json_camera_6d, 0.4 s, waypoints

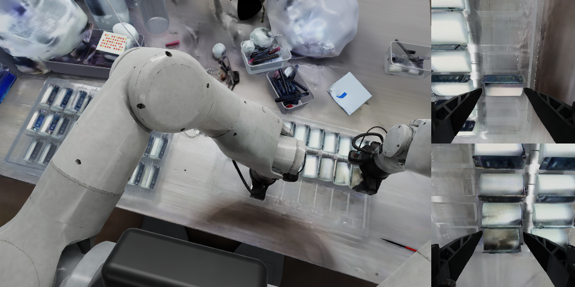R 436 98 798, 0 37 93, 28 -89 36, 79. L 127 108 794, 0 38 93, -28 89 -36, 79. Camera 815, 0 -37 -93
{"right": {"position": [0.436, 0.098, 0.798], "rotation": [-0.959, -0.264, 0.104, 0.284, -0.889, 0.359], "gripper": 0.079}, "left": {"position": [0.127, 0.108, 0.794], "rotation": [0.961, 0.256, -0.103, -0.276, 0.891, -0.361], "gripper": 0.079}}

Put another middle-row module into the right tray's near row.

{"right": {"position": [0.435, 0.085, 0.765], "rotation": [-0.959, -0.264, 0.105, 0.284, -0.889, 0.360], "gripper": 0.080}, "left": {"position": [0.126, 0.094, 0.762], "rotation": [0.961, 0.256, -0.103, -0.276, 0.891, -0.361], "gripper": 0.080}}
